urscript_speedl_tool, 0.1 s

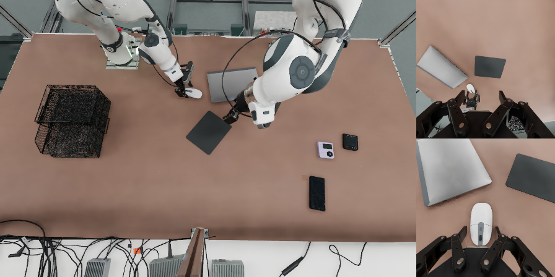R -107 916 593, 37 92 -11, -28 0 -96, 75. L 90 652 337, -34 92 20, -52 0 -85, 87. Camera 931, 0 95 32, 100 0 0

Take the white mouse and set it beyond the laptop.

speedl(in_tool([-0.001, 0.002, -0.099, -0.02, 0.01, 0.03]), a=5) # right
rq_move(0) # right
speedl(in_tool([0.000, 0.000, 0.000, 0.00, 0.00, 0.00]), a=5) # left
rq_move(0) # left
